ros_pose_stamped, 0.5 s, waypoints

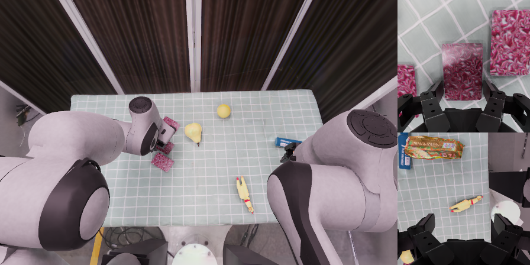R 330 -241 299, -2 0 -100, -100 -1 2, 85. L 508 196 14, 0 0 -100, -90 44 0, 58. Camera 193 -7 902, 39 3 -92, 7 -100 0
right_pose: {position: {x: 0.3298, y: -0.2415, z: 0.2987}, orientation: {x: 0.711, y: -0.703, z: -0.008, w: 0.005}}
right_gripper: {position: 0.0849}
left_pose: {position: {x: 0.5081, y: 0.1964, z: 0.0136}, orientation: {x: -0.531, y: 0.848, z: 0.002, w: 0.000}}
left_gripper: {position: 0.0579}

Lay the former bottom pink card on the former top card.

left_pose: {position: {x: 0.5032, y: 0.1955, z: 0.0317}, orientation: {x: -0.531, y: 0.848, z: 0.001, w: 0.001}}
left_gripper: {position: 0.0400}
